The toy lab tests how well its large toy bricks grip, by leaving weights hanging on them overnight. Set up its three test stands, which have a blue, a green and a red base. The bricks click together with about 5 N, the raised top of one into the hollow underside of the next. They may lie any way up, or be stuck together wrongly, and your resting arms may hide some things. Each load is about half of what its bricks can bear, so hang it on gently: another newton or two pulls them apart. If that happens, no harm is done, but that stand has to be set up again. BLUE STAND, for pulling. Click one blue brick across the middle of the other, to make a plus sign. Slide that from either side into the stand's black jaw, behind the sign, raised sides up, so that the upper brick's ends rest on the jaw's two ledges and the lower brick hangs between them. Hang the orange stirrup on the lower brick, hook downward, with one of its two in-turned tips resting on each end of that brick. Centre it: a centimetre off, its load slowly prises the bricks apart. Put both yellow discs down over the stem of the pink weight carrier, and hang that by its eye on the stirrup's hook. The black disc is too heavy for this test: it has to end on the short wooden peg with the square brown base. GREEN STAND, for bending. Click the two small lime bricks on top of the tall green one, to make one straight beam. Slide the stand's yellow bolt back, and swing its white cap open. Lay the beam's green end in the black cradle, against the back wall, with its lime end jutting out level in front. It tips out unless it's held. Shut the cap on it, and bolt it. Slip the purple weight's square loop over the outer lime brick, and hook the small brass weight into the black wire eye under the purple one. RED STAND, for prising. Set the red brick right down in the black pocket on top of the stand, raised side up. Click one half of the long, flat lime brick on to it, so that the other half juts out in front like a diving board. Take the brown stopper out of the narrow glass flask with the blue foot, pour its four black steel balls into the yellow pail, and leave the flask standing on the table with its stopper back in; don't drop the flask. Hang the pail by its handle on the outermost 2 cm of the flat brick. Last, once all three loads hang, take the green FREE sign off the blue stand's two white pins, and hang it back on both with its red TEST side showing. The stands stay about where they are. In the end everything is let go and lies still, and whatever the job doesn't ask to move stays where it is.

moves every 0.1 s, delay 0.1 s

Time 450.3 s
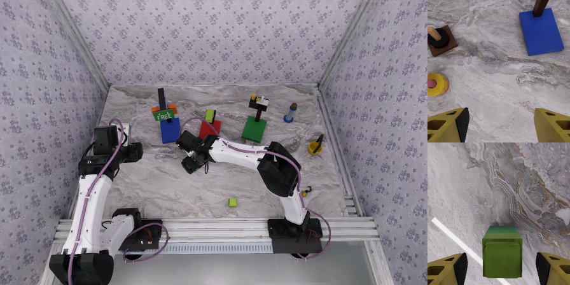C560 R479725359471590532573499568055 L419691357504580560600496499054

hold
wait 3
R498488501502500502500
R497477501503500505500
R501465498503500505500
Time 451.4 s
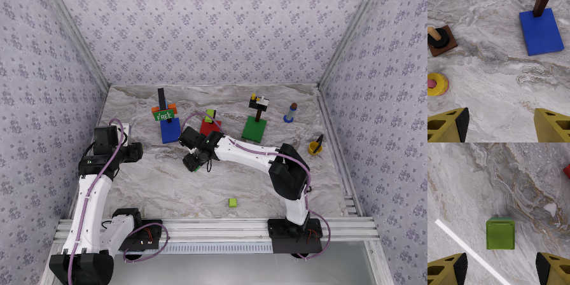C560 R481714357469589533574500568055 L419691357504580560600496499054

R515489473496506497500
R516490468495508497500
R518489467496510497500
R521491466496512497500
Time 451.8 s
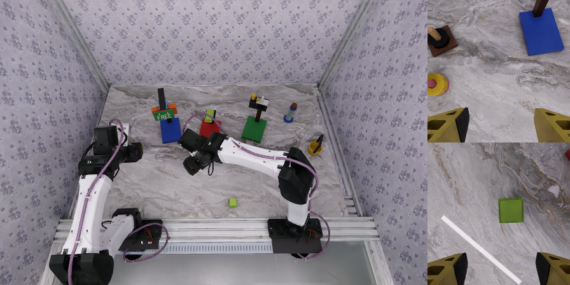C560 R483709349471590531576503564055 L419691357504580560600496499054

R523495467497514496500
R526500468497516496500
R528503468498517495500
R531506468499518495500
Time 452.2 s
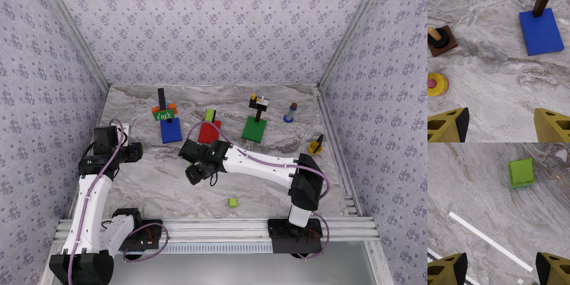C560 R487707336475593528584506554055 L419691357504580560600496499054

R534507467500519495500
R527506479501515496500
R528507482502516497500
R530509482502517497500
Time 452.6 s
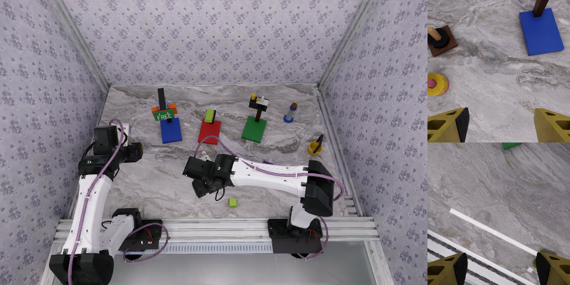C560 R494708325481594528590506542055 L419691357504580560600496499054

R526509486503513496500
R526508485503514497500
R529509485504516497500
R537513482504517496500
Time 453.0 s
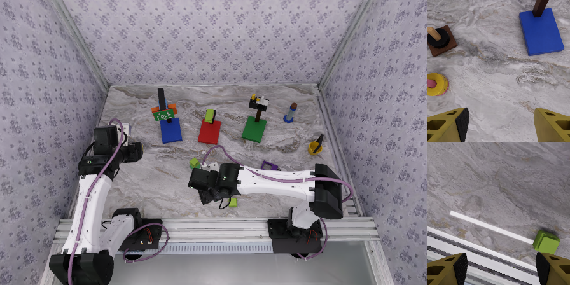C560 R501711318486595529595505531055 L419691357504580560600496499054

R539512481505517497500
R538512486506518497500
R536512490506517497500
R527509498506513497500
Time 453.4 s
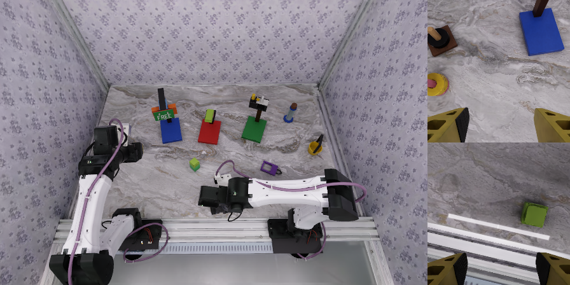C560 R509714311490595531598504519055 L419691357504580560600496499054

R520510501506512499500
R515510503507511502500
R514513504507509501500
R510512507507507502500
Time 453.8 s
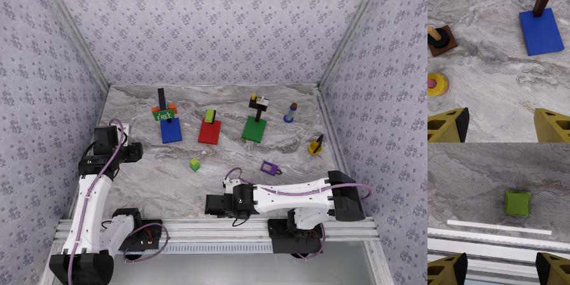C560 R515717308495594533600503508055 L419691357504580560600496499054

R504509509506505502500
R502508510506503501500
R501507511506501499500
R502509512506501498500
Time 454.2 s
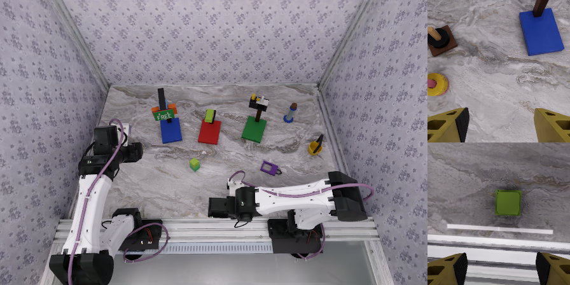C560 R516719308495594534600503504055 L419691357504580560600496499054

R503511512505500496500
R504513513505500495500
R504513513505500494500
R504511512505499495500
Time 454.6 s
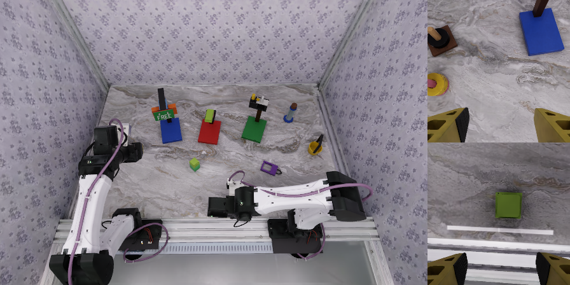C560 R516721309497594534600502503055 L419691357504580560600496499054

R504509510505499496500
R504507510505499497500
R504507509505499497500
R504507509505499497500
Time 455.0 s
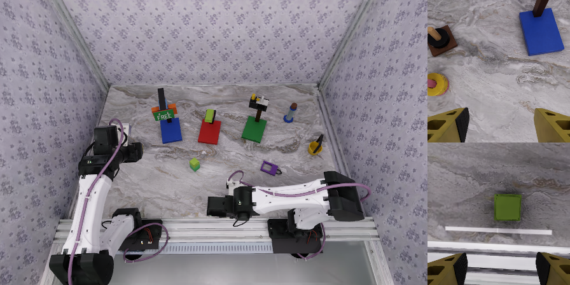C560 R516721309497594534600502503055 L419691357504580560600496499054

R504507509505499497500
R504507509505499497500
R504507509505499497500
R504506509505499497500
R503505508505499497500
R502504508504499497500
R502504507504499497500
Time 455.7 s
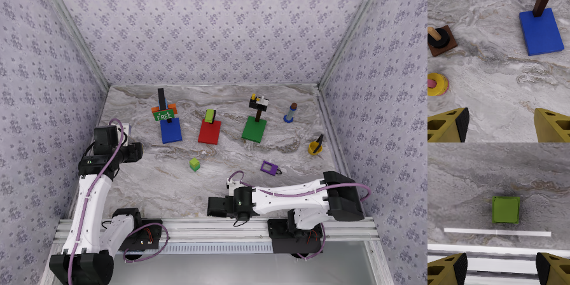C560 R517722310498594535600501503055 L419691357504580560600496499054

R502504507503499497500
R502503507503499498500
R501503506503499498500
R501503506503499498500
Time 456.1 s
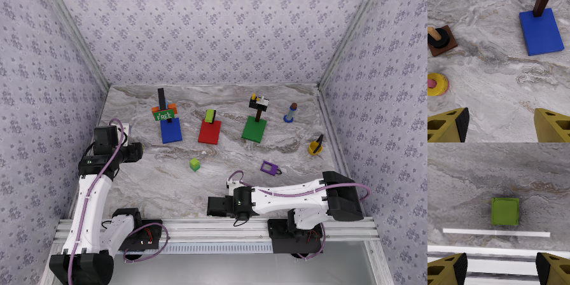C560 R517722310498593535600500504055 L419691357504580560600496499054

R501503506503499498500
R501503506503499498500
R501503506503499498500
R501503506503499498500
R501503505503500498500
R501502503
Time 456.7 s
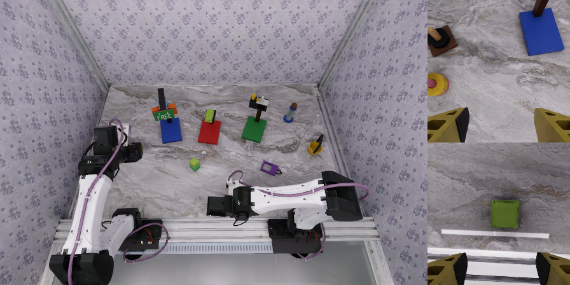C560 R517723311499593537600499504055 L419691357504580560600496499054

R501501502
R501501501
hold
hold
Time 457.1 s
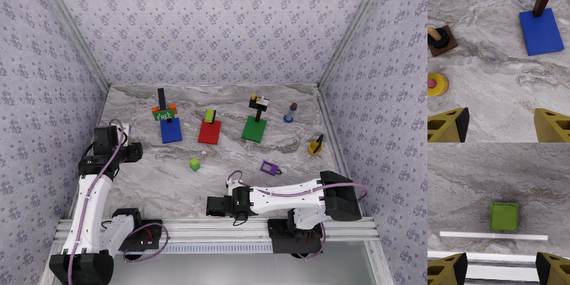C560 R517723312500593538600499504055 L419691357504580560600496499054

R501507504501501500500
R502512507501502500500
R502514509502503500500
R500510507
R498508506
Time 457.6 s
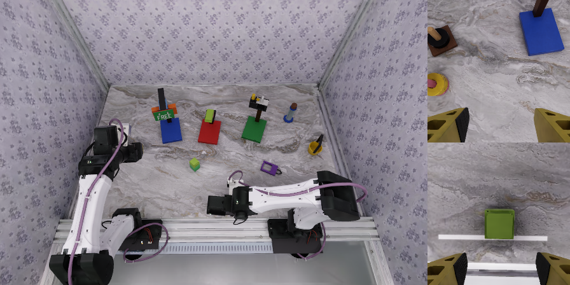C560 R518727314501592539600498502055 L419691357504580560600496499054

R498507505501501501500
R499508506
R499509505501502500500
R499509505
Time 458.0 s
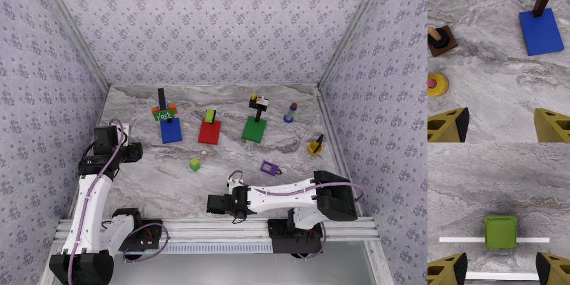C560 R517729315501592539600498500055 L419691357504580560600496499054

R500507504
R500504503
R500502502
hold
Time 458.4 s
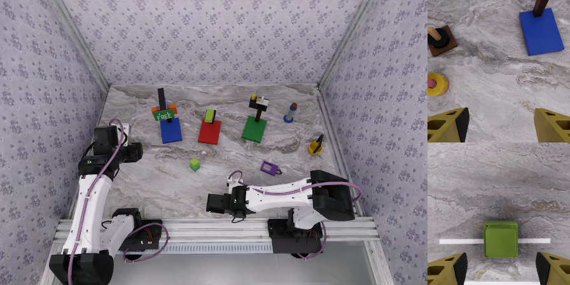C560 R517730316501592540600499499055 L419691357504580560600496499054

hold
hold
hold
hold
hold
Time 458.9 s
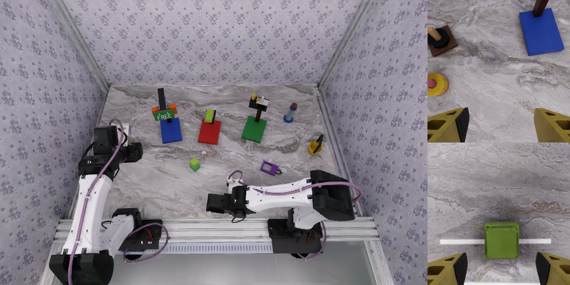C560 R517731316501592540600499499056 L419691357504580560600496499054

hold
R500505502
R500509503
R500511504
R498507503
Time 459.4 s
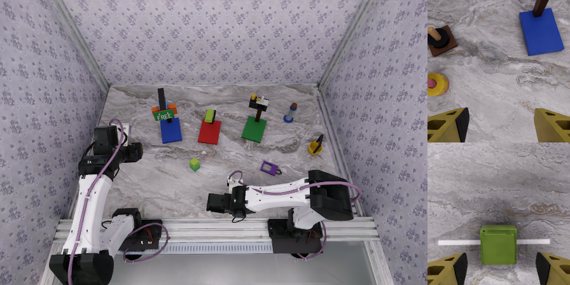C560 R518733317503592540600498499056 L419691357504580560600496499054

R496506503
R496506502
R498508503
R498508503
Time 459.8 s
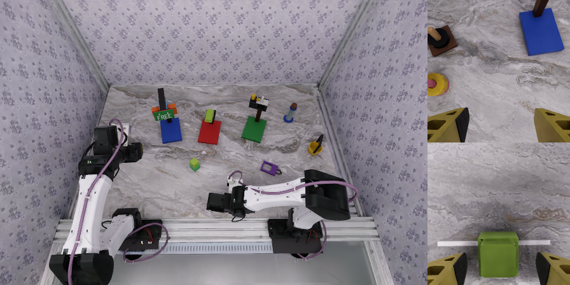C560 R518735318503592540600498499056 L419691357504580560600496499054

R497506502
R497504501
R497501500
R498500500500500501464
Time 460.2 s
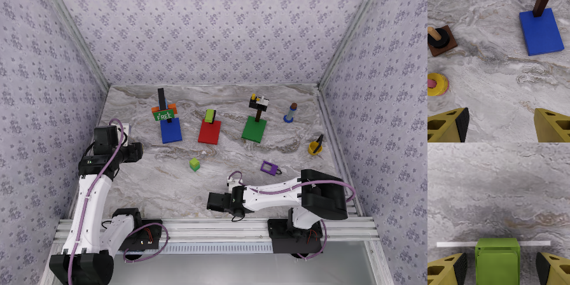C560 R518737319502592540600498499056 L419691357504580560600496499054

R498500500500500500464
R499500500500500500482
R499500500500500500490
R499500500500500500490
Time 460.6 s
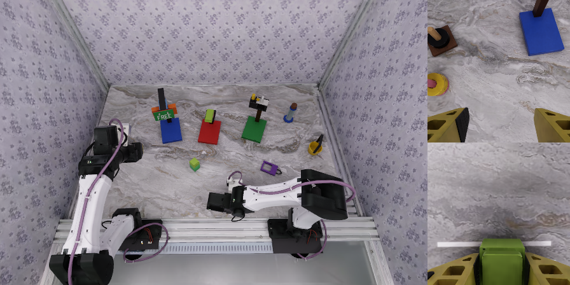C560 R518737319502592540600498499031 L419691357504580560600496499054

R499500500500500500490
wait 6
R497492500500500501490
R495485501500500503490
R495475501
R496465500
R496459500
R498458501500498500490
